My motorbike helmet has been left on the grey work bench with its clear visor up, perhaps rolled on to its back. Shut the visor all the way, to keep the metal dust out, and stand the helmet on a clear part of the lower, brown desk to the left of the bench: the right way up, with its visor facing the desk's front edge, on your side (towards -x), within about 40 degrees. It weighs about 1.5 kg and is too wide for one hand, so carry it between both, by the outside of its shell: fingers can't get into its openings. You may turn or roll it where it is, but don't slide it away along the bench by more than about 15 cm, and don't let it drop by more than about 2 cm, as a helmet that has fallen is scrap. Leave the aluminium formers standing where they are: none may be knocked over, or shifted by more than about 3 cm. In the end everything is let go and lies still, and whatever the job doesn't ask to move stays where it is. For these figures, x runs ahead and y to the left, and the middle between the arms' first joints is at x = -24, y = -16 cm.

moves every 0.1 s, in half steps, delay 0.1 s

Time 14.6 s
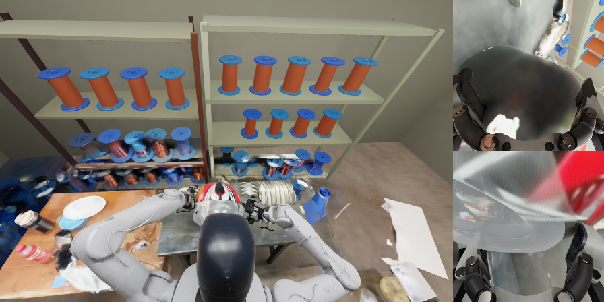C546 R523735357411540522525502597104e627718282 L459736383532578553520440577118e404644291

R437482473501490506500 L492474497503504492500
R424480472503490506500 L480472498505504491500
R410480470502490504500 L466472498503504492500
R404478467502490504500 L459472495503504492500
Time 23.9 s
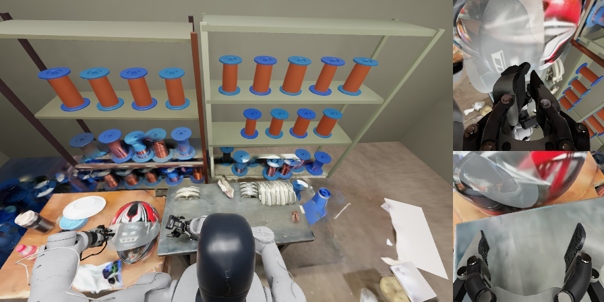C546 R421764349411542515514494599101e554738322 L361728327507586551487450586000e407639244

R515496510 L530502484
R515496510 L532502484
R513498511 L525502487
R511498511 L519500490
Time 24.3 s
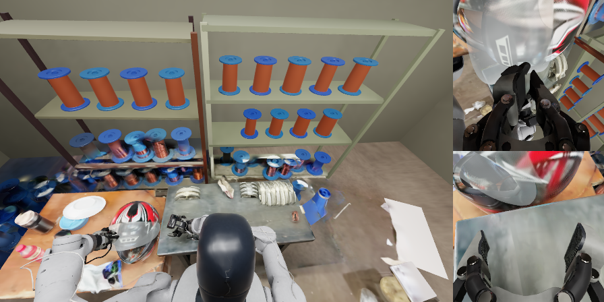C546 R423763349411542515514494599101e556738322 L367728325506586551487450586000e412638241

R509498509 L513500492
R507498509 L511500493
R507500509 L509502495
R509500509 L509502495
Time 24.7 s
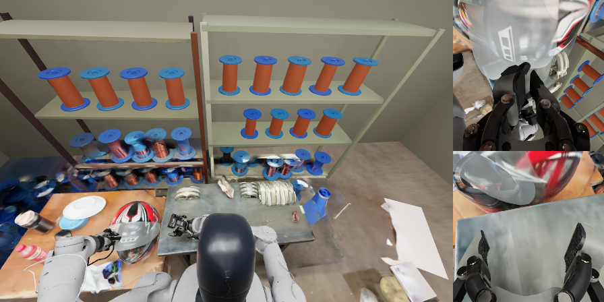C546 R423762349411542515514494599101e557738323 L370728323506586551487450586000e415638239

R509500509 L509502495
R507498509 L509500495
R507500509 L506500495
R505500508
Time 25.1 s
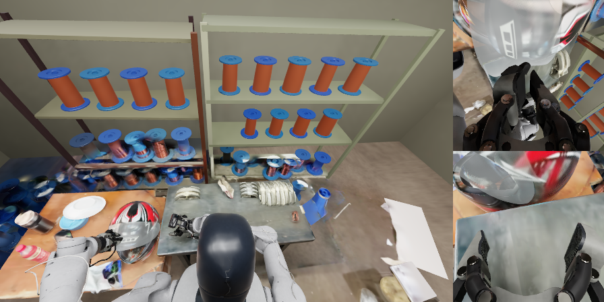C546 R424762350411542515514494599101e558738323 L372728322507586551487450586000e416638238

R505502508
R505502508
R505502508
R503502506
R502500504
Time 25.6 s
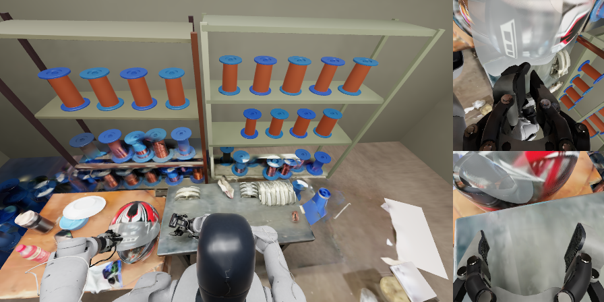C546 R425762350411542516515494599101e558738323 L373728322506586551487450586000e417638238

hold
L501522506
L503544512500504500500
L508552503
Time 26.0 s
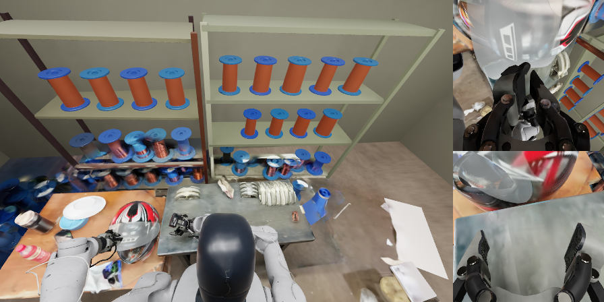C546 R425762350411542516515495599101e558738323 L372730323506585552487449585000e415638238

L507546493
L506536481
L507532473
L508538461
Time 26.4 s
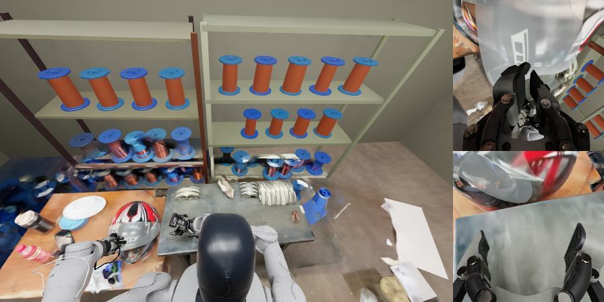C546 R425762350411542516515495599101e558738323 L373739321507586551489450586000e411639239

L509546451
L509552451
L507556453
L507562459
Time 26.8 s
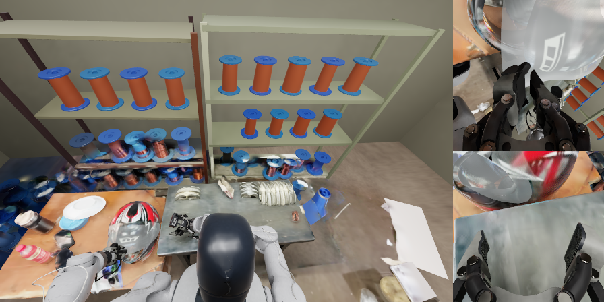C546 R425762350411542516515495599101e558738323 L374747313507586551489449586000e410641236

L508564463
L507566471
L505566475
L505542487
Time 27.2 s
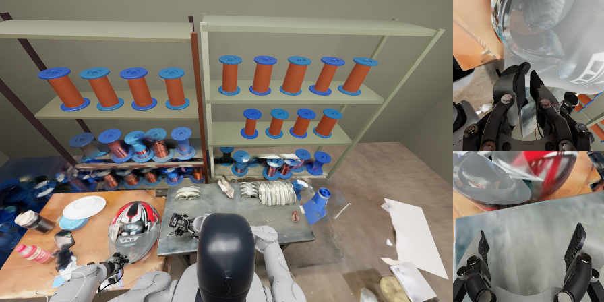C546 R425762350411542516515495599101e558737323 L375760306507586551489450586000e405644236

L505536491
L501540494
L504542496
L502526498
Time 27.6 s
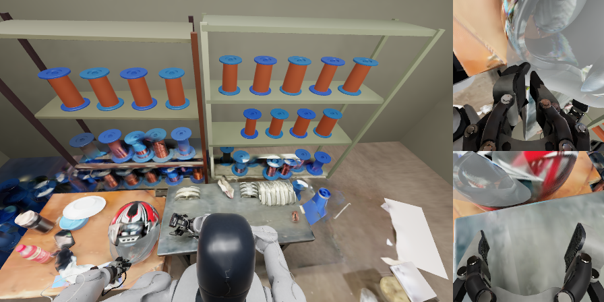C546 R425762350411542516515495599101e558737323 L376768304507586551488450586000e399647237

L502520500
L500522502
L500522502
L500516502
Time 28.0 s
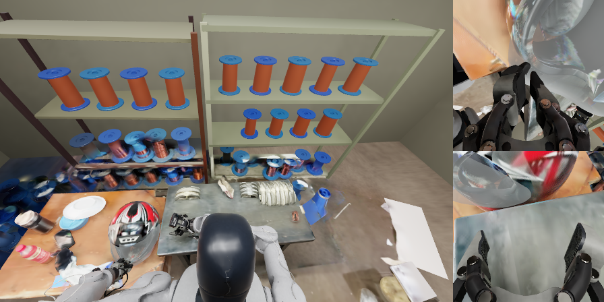C546 R425762350411542516515495599101e558737323 L376773303507586551488450586000e395650238

L500510502
L500510502
L500510502
L500510502
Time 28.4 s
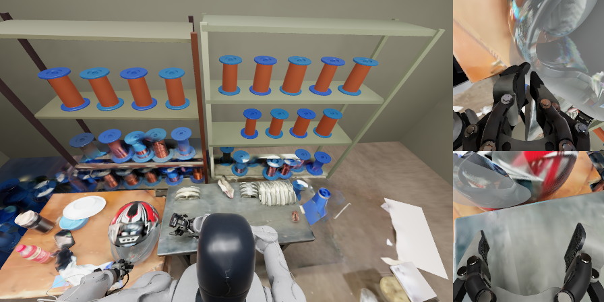C546 R425762350411542516515495599101e558737323 L376775303507586551488450586000e393651239

L500510502
L498510504
L498506504
L498502504
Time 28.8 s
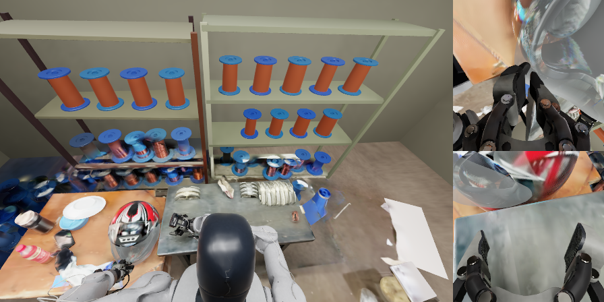C546 R425762350411542516515495599101e558737323 L376777303507586551488451586000e392652239

hold
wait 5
L494462487
L491424471
L474406463
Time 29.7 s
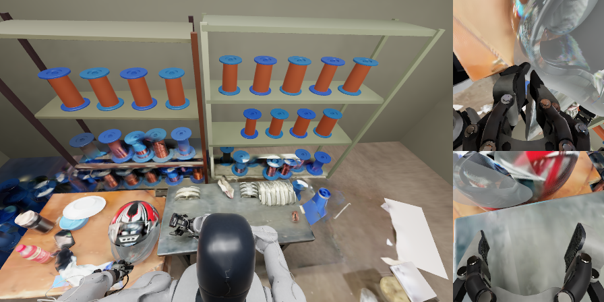C546 R425762350411542516515495599101e558737323 L376772301508586551488450586000e396650238

L464410466
L456410469
L454408469
L470444481
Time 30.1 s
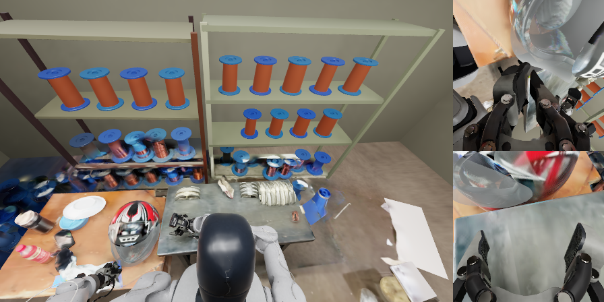C546 R425762350411542516515495599101e558737323 L371754295509585551488450586000e410642235

L485480494
hold
hold
L500500500500502500540
L500500500500502500540
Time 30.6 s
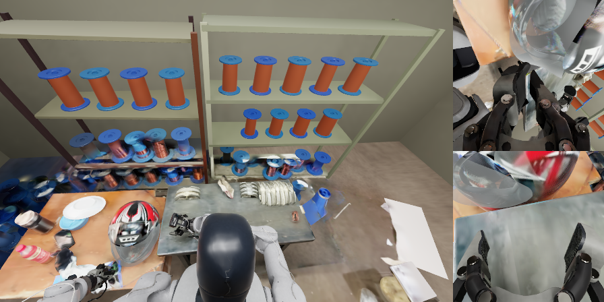C546 R425762350411542516515495599101e558737323 L368750293507586551488450586004e414640234

L500500500500500500540
L500500500500500500540
L500500500500500500540
L500500500498500500540
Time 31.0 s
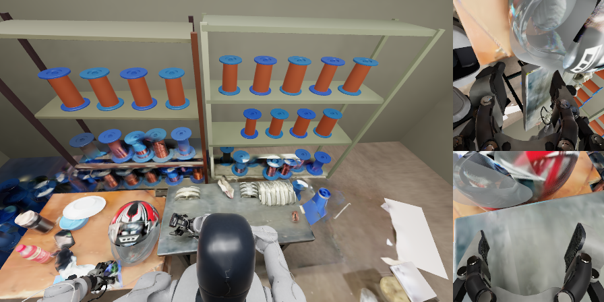C546 R425762350411542516515495599101e558737323 L368750293507586551488450586062e414640235

L500500500498500500540
L500500500500500500537
L500500500500500500523
L500500500500500500509
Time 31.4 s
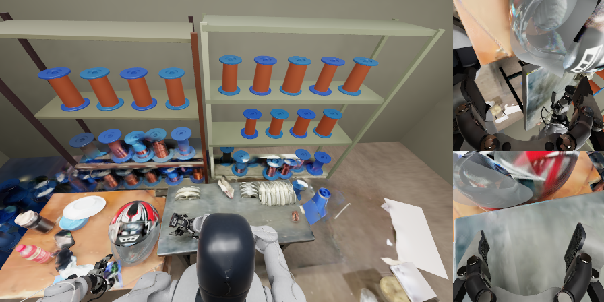C546 R425762350411542516515495599101e558737323 L368750293507586551489450586115e414640235

hold
hold
hold
hold
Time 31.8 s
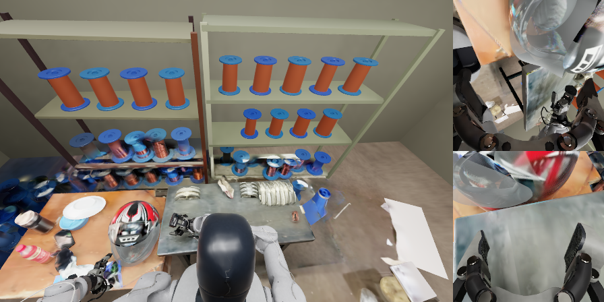C546 R425762350411542516515495599101e558737323 L368749293507586551489450586120e414640235

hold
hold
hold
hold
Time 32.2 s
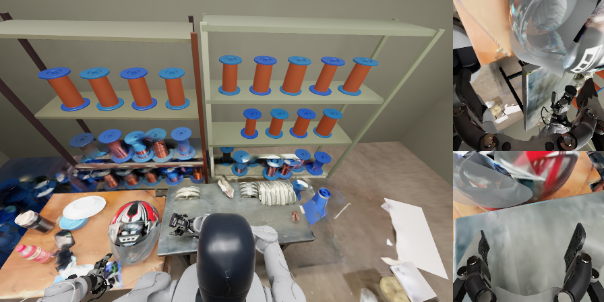C546 R425762350411542516515495599101e558737323 L368749293507586551489450586120e414640235

hold
hold
hold
hold
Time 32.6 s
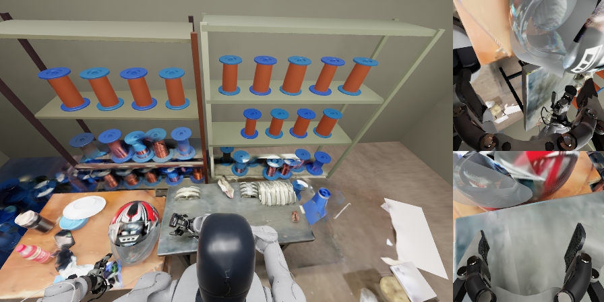C546 R425762350411542516515495599101e558737323 L368750293507586551489450586120e414640235

done
